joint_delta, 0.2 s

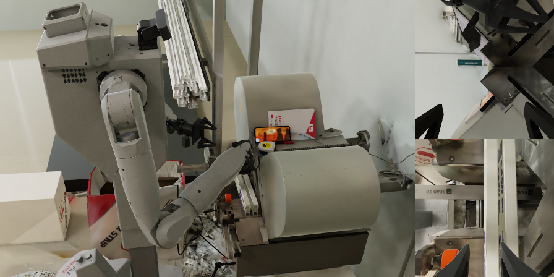R joints -9 -23 34 110 40 -40 81, 432 0 133, 5 47 -88, 100 -1 5, 29. L joints -36 56 -20 -127 -60 9 -21, 347 149 228, 81 -59 0, 0 -1 -100, 80. Camera 68 -1468 1340, 13 82 -56, 99 -15 0

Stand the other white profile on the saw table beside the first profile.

done
